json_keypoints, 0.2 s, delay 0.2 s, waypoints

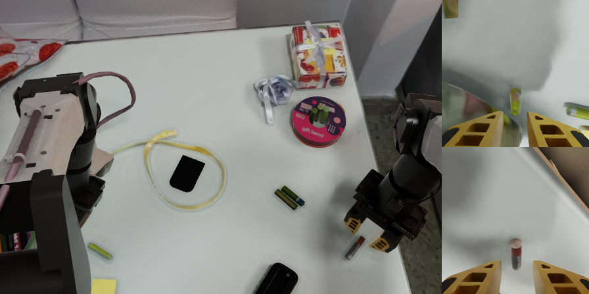R 282 -212 34, -21 24 -95, -72 -69 -1, 24. L 351 249 37, -28 30 -91, -45 -88 -15, 18. Camera 60 32 786, 46 -4 -89, -9 -100 0
{"right": {"points": [307.5, -241.0, 147.3, 297.6, -196.8, 34.0, 266.1, -227.2, 33.4]}, "left": {"points": [384.2, 212.6, 146.5, 342.6, 231.9, 34.0, 359.8, 265.2, 39.8]}}

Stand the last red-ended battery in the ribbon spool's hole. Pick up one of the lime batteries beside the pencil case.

{"right": {"points": [306.6, -239.6, 140.5, 297.2, -196.0, 27.0, 265.6, -226.0, 26.4]}, "left": {"points": [384.6, 215.8, 138.7, 342.2, 235.5, 26.6, 358.9, 267.9, 32.1]}}
